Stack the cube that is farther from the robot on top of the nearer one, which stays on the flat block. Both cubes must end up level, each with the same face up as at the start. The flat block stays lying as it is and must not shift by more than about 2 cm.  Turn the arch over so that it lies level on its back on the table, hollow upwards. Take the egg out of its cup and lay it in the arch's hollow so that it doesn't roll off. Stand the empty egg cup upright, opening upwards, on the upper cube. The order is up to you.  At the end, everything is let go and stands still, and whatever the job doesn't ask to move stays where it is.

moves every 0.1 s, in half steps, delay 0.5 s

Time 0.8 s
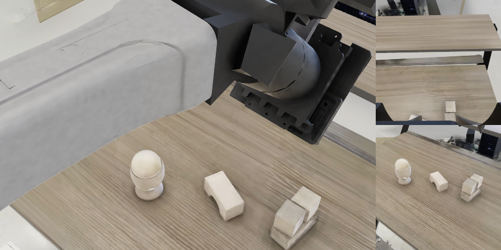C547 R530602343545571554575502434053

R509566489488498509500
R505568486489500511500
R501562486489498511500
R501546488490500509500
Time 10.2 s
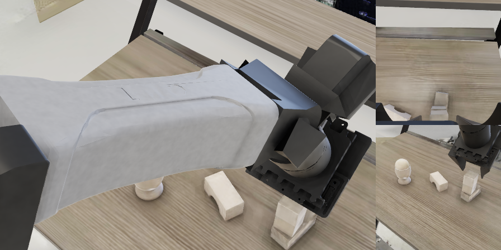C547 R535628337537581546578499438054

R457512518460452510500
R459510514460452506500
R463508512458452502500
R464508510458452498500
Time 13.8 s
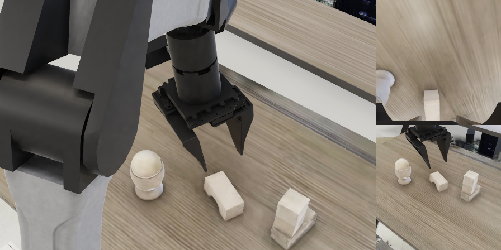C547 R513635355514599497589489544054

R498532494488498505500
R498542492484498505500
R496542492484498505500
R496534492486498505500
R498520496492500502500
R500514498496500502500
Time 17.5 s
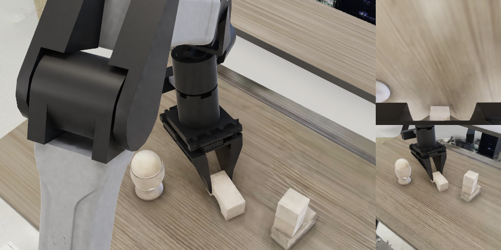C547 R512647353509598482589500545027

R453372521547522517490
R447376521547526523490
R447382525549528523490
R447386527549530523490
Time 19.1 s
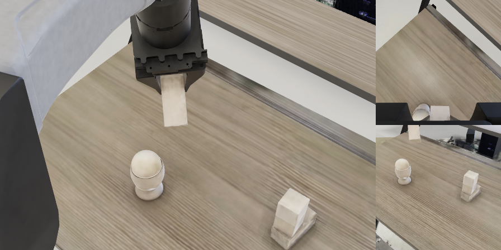C547 R495609364500585552600496507026

R478442535562538505490
R480440533564538505490
R482446533564540505490
R484452531566540504490
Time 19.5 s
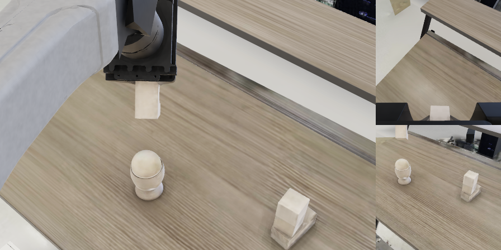C547 R487607366504571571600501493026

R486472531564542505490
R488486531566542504490
R485492527568544506490
R483488523571544508490
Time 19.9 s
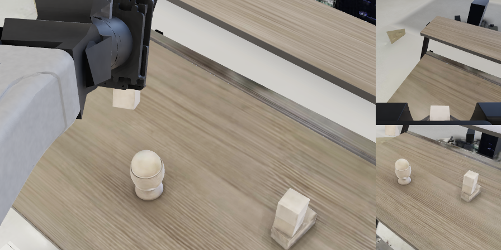C547 R480606369514552584598504481026

R483494519558536507490
R485498515548530505490
R487504511538524504490
R494488508532518506490
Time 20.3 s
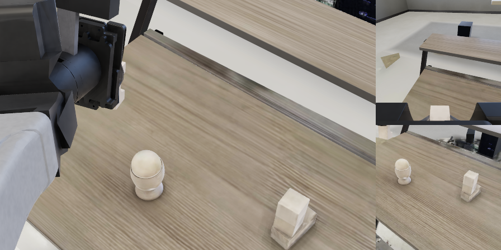C547 R474611372527533591595508469026

R496502502518510503490
R498508502508508500490
R494528500498502496490
R492540496492500494490
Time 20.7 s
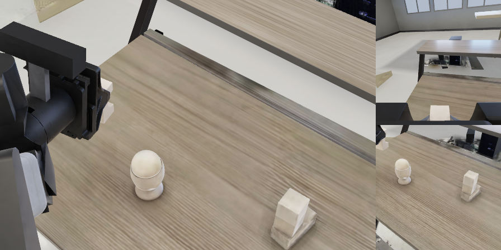C547 R468621374539517591591510459026

R498534496494500494490
R500524498496502496490
R500516500498502498490
R500510500498502498490
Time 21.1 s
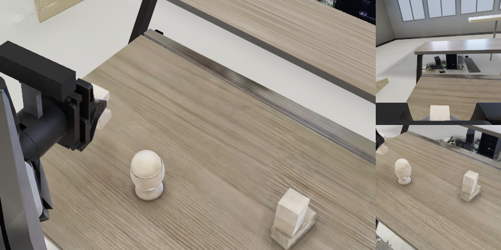C547 R467626375543513589589511456026

R500506502
R500504502500500500490
R500504502500500500490
R500506502500500500490
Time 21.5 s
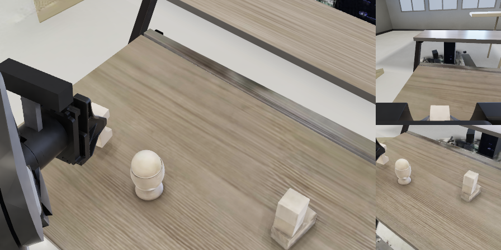C547 R466634374543518588589504455026

R500506502498500500490
hold
R498494504
R498494504
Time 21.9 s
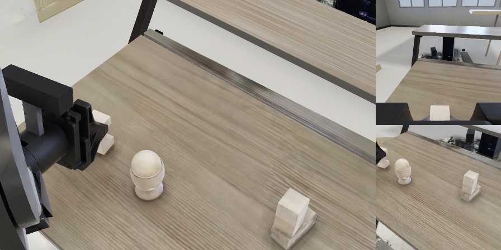C547 R466637373544520587589501455026

R498494504
R498494504
R498494504
R498494504
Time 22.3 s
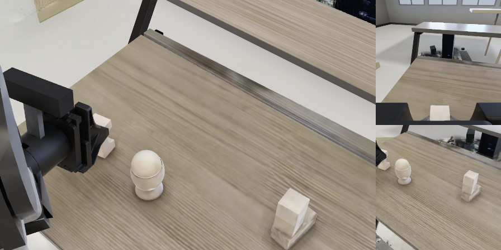C547 R466638373544521587589500455026

R498494504
R498494504
R498494502
R500496502
R500496500
R500496502
R498496500
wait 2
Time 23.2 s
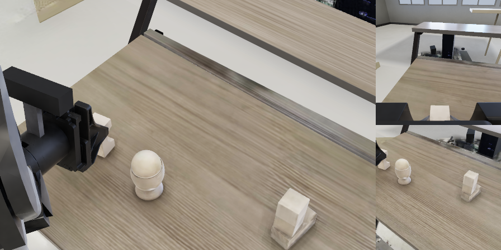C547 R466638373544522587589500455026

hold
hold
hold
R500500500500500500530
R500500500500500500530
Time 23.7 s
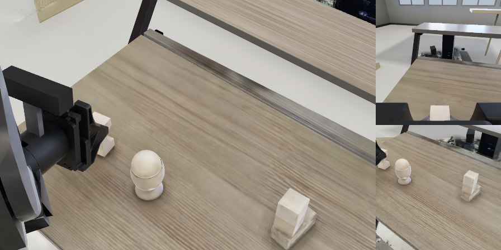C547 R466638374544521587589500455026

R500500500500500500524
hold
hold
hold
hold
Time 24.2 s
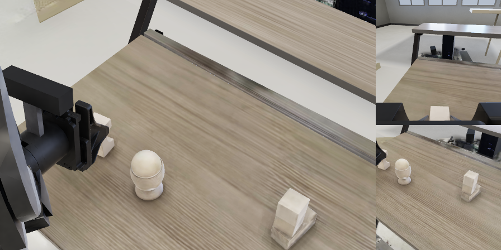C547 R466638374544521587589500455042

hold
hold
hold
hold
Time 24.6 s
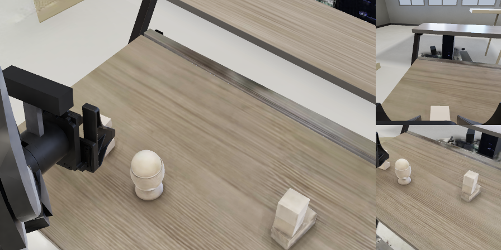C547 R466638374544521587589500455056

R499516490488498501505
R501532480474498503505
R501536474460496508500
R498540472451496515500
R500536472443498519500
R502540470437498521500
R500544466433498522500
R500546460431498524500
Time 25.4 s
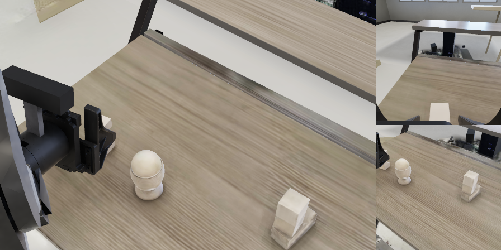C547 R466639372543526587590500456060

R498544458429498524500
R498542458429498526500
R498542456429498526500
R497542452429498526500
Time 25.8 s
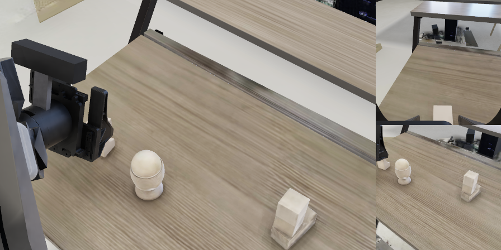C547 R465637373538545580590501456060

R495536452429498526500
R496532454431496528500
R496528456431498528500
R496524456431498528500
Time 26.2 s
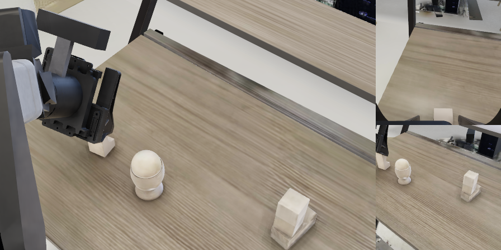C547 R465636374531568566590502456060

R494522456431496528500
R494518454431496528500
R495514452431496528500
R496512454431496528500
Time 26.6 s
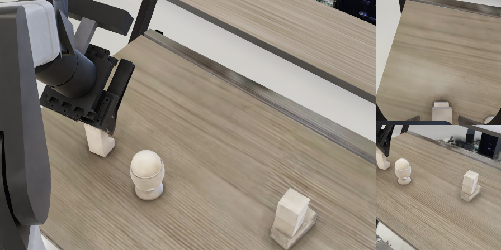C547 R465636373521587545589502455060

R498512464441496525500
R498514470449496521500
R501514474459496516500
R501514482471496512500
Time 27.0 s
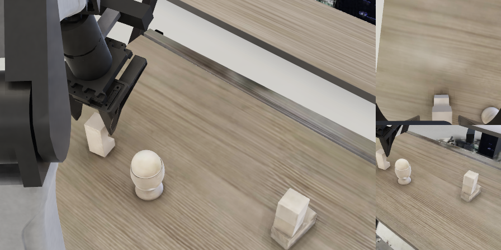C547 R465636373509598520588502453060

R503516488478496509500
R506518494484496507500
R506522502486496505500
R506524502488496503500
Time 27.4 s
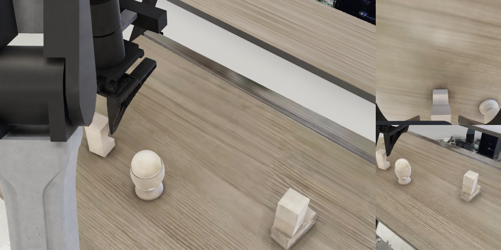C547 R465636373498600498588501452060

R506524498490496503500
R506522492490496503500
R506520492490498503500
R506520494492498500500
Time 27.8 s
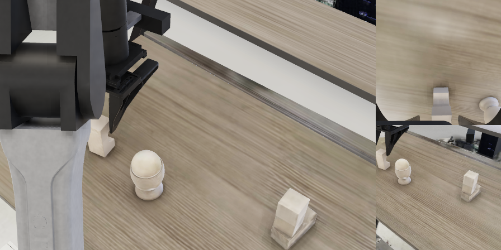C547 R465635374494599492588501452060

R506520494492498500500
R506518496494498500500
R504512496
R502504498
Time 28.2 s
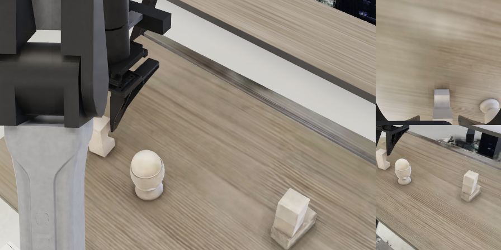C547 R465636374494599491588501452060

hold
hold
hold
R500500500500500500460
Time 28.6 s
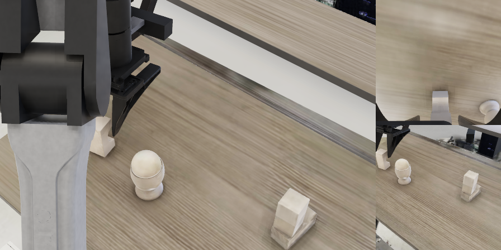C547 R466638374493599488588500453060

R500500500500500500460
R500500500500500500471
R500500500500500500492
R500500500500500500493
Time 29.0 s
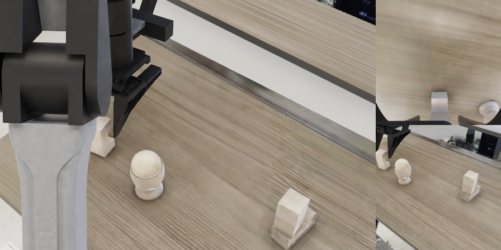C547 R466638374493599487588500453060

R500500500500500500493
R500500500500500500493
R500484506508500500490
R503468512514500499490
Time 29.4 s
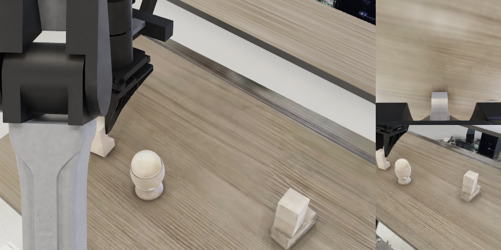C547 R466638374493599487588500453026

R505456524528500494490
R508442538544502490490
R508436542555502485490
R508438544563504481490
R506456542563506477490
R504474540563508475490
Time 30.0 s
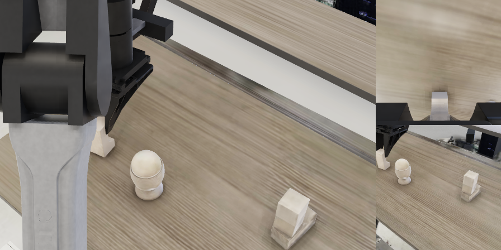C547 R466638374493599487588500453026

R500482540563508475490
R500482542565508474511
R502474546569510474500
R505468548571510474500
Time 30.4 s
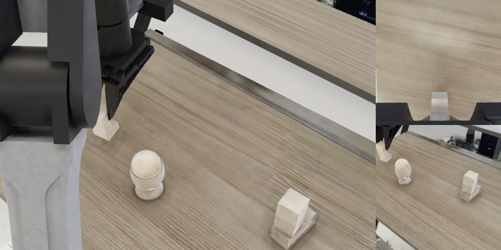C547 R468632375499600508588505453026

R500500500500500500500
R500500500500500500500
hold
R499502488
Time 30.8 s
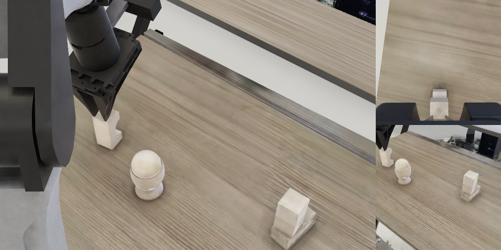C547 R468633375510595529589504454017

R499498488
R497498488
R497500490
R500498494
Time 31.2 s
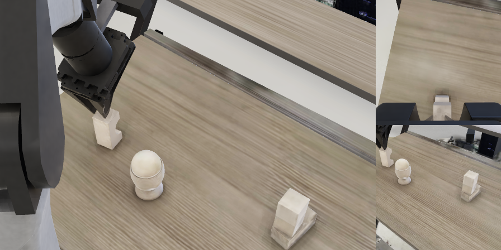C547 R467633376515591538589505455017

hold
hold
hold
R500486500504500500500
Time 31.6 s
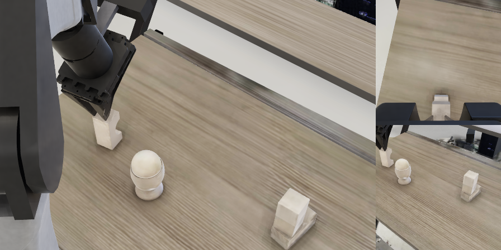C547 R467634375515591538589505455017

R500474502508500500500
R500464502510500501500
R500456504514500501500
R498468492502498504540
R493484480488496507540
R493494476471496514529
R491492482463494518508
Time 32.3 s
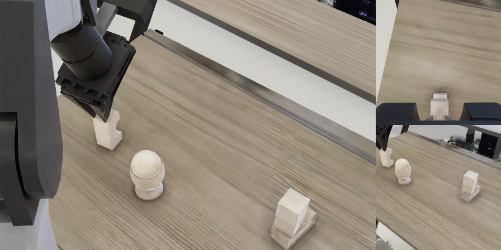C547 R467633374515591539589505455017

R496490498455496522500
R500496496449496523500
R500500496447498525500
R500500494447498525500
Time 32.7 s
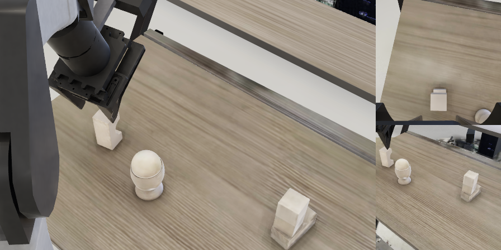C547 R467629372513591538589506455056

R502512504455498520500
R505520514465498516500
R501520510477498511500
R500526504482500509500
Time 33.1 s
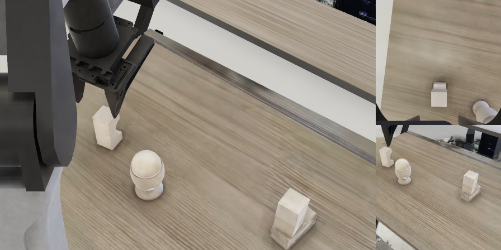C547 R468627374505598520589505454060

R500528502486500507500
R502532508488500507500
R503534514492500504500
R503532516494500504500
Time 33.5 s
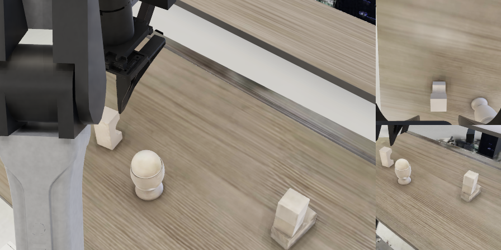C547 R469628376497600500588503453060

R503526516
R503524518498500502500
R503526518498502502500
R503530516496502502500
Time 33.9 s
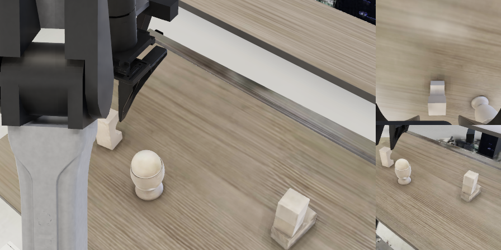C547 R469632375495600492588501453060

R503526516
R503518516
R505512518
R503510518
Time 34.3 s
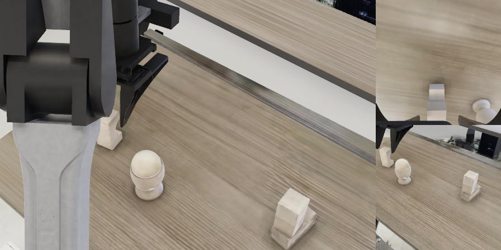C547 R469635375495599489588500453060

R503510518
R503510516
R503510514
R502508508
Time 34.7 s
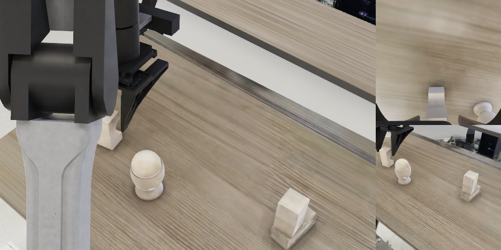C547 R469637375495599487588499453060

R500504506
R498502506
R498500506
R498500504
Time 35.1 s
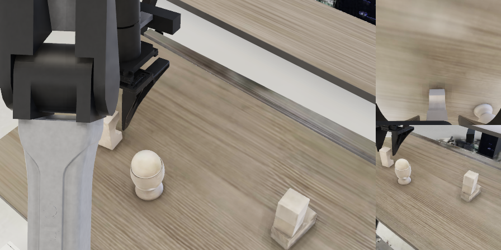C547 R469637376494599487588499453060

hold
hold
hold
R494504500500498502500
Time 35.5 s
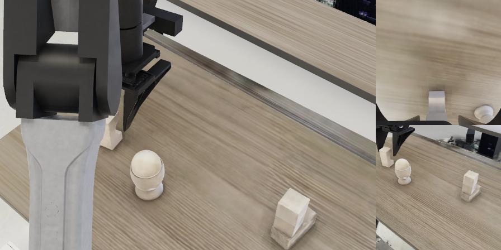C547 R470638377494599487588499452060

R488508499
R488508499500496502460
R492508496498496500460
R496506494496498500472
R496506492496498500492
R496506492496498500493
R496506492496498500493
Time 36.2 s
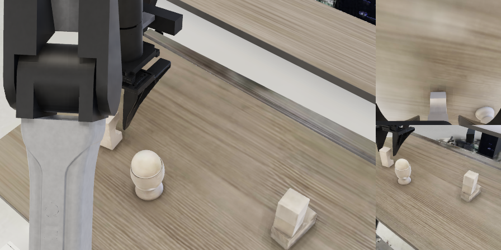C547 R469638378493599488588500452054

R496506492
R498490498504498498490
R498474506512498497490
R501460520526500495490
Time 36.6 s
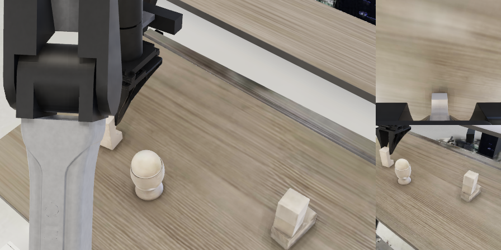C547 R469638378493599489588501452027

R504446532540500490490
R504440538553502485490
R506434544563504481490
R506440538567506476490
R508450538569510474490
R508460536569510474490
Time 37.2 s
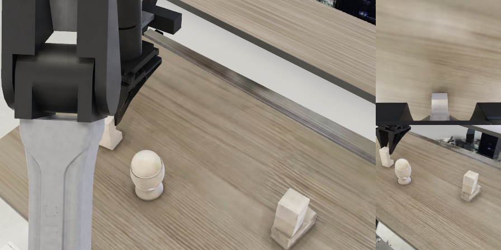C547 R469638378493599490588501453026

R508464536569512474490
R508460540571512474490
R508456542573514474490
R508450542573514476490
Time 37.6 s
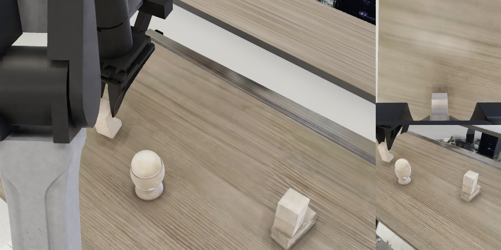C547 R468634379501599512589505455026

R510446542575514478490
R510444540575514478490
R510442538575514478490
R508438536575516480490
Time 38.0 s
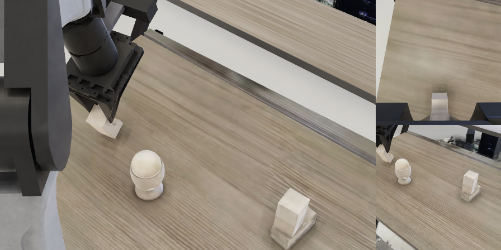C547 R467636377513593535590505456026

R506434534577516480490
R508438532575516480490
R508442530575516480490
R507436526575514482490
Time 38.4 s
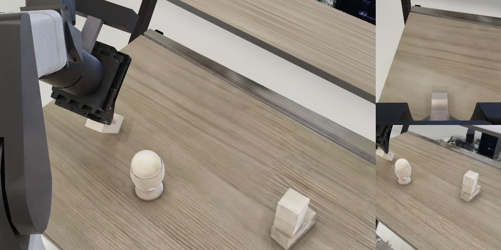C547 R467636377523578557590505456026

R507428522577514482490
R505420520579514484490
R503418516579514486490
R504450506561512487490
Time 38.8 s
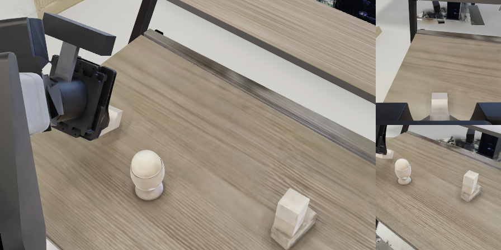C547 R466637377533558575589507456026

R506472498547510487490
R508470500536510492490
R508474500526508495490
R508474502518506499490
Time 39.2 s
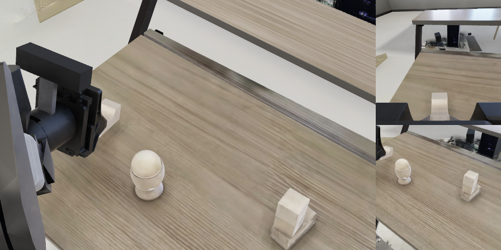C547 R465637377539532587590508457026

R506488500512506499490
R506502496504504498490
R506506494
R506500496502504498490
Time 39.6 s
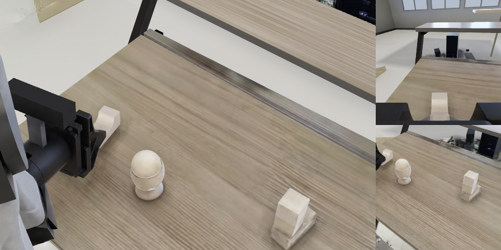C547 R465642375542517589590505457026

R506492498
R504492500504504500490
R504496500
R506500498500504500490
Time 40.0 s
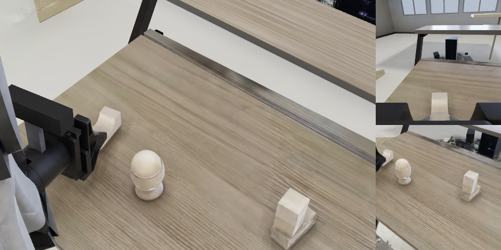C547 R465643375542514589590504457026

R506504498
R506504498
R506502498
R506502498
